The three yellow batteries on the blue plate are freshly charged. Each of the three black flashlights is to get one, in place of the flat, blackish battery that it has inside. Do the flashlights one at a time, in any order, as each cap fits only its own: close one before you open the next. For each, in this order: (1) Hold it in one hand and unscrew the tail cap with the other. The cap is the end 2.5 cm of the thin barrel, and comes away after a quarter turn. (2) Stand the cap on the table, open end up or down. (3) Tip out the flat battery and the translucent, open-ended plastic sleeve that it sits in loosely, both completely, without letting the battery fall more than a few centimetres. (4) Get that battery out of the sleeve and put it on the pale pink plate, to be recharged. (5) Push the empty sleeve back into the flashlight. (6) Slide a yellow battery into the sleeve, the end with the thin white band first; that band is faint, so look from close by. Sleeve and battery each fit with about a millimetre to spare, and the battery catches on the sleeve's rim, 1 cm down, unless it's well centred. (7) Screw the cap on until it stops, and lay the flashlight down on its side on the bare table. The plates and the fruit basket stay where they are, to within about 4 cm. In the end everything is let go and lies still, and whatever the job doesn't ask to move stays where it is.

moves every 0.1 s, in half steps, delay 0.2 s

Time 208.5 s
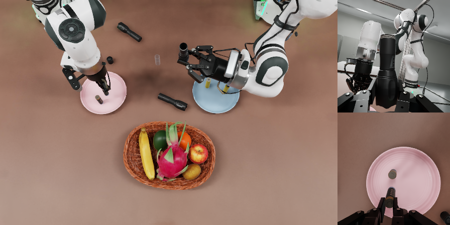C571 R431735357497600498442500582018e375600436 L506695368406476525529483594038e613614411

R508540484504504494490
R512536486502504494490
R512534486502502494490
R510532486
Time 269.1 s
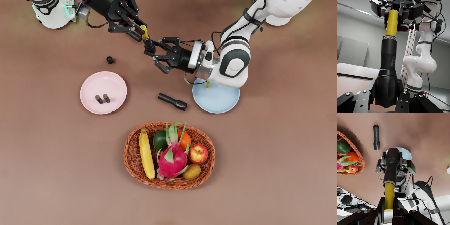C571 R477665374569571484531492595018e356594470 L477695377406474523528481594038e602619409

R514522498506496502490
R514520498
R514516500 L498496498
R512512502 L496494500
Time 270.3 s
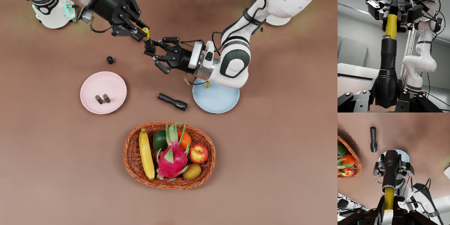C571 R479668373568572488529489595018e358594467 L477694377406474523528482594038e602619409

hold
hold
hold
L500504500
R498496500 L500506500
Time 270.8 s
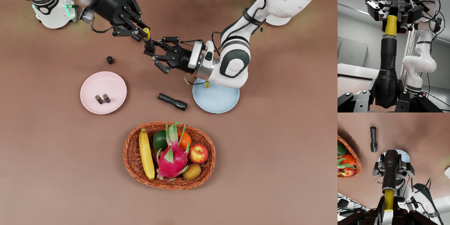C571 R479669373568572487529489595018e358594467 L477694377406473523529482594038e602619409

R498496500 L500506500
R498496500 L500506500
R498498498504500498490 L500506498
R496500496508500498490 L500506498
R496502494510500496490 L500506498
R496502492512500496490 L502506498
R498500492510500496490 L502508498
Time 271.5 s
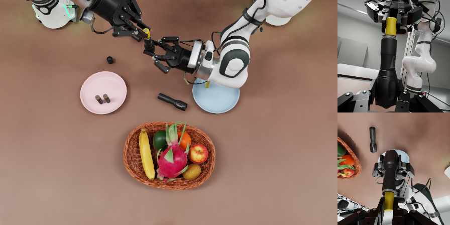C571 R479669373569572488530487595018e358594466 L476694377407473524529482594038e602619409

R500498492506498498490 L502508498
R500498494 L502506498
R500498496 L502504500
R500496496
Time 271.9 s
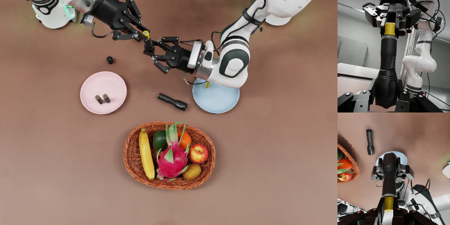C571 R479672373569572491530483594018e359594465 L476694377406474523529482594038e602619409

R500494496
R500490496
R500488494
R500488494
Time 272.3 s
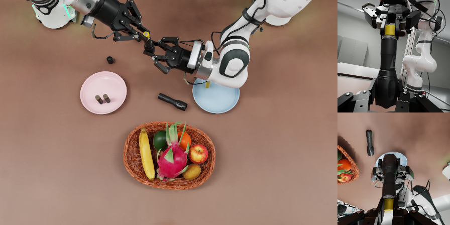C571 R479673373569572491530483594018e359594465 L476694377406474523528482594038e602619409

R500488494
R500490496
R500492496
R500494498
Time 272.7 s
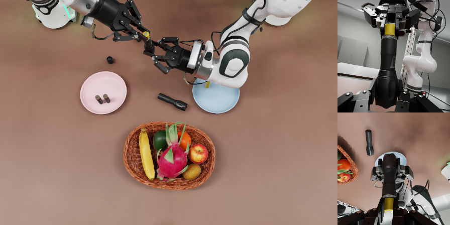C571 R479672373569572492529482594018e359594464 L476694377406474523528482594038e602619409

R500496498
hold
hold
hold
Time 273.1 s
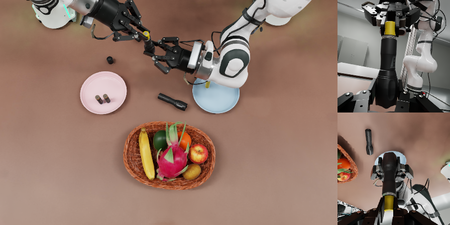C571 R479671373570571492529482594018e359594464 L476695377406474523528481594038e602619409

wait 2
R498502500500502500524
R498502500500502500524
R498502500500502500524
R498502498500502500514
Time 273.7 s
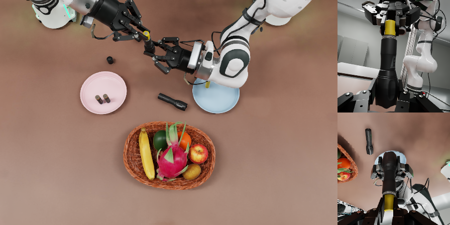C571 R479671373570571492529482594023e359594464 L477695377406474523528481594038e602619409

hold
hold
hold
hold
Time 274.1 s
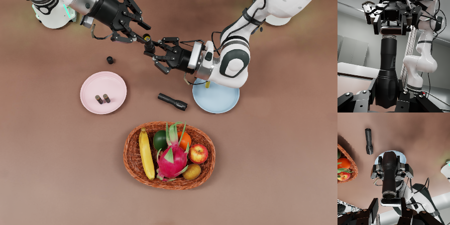C571 R479671373570571492529482594042e359594464 L477695377406474523528481594038e602619409

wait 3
R498472496 L498500496492508504490
R498444492 L498500492486516506490
R498424488 L496504490482520508490
R484446502494484504514 L492508484476526512490
R468478516488470506514 L488514482472532514490
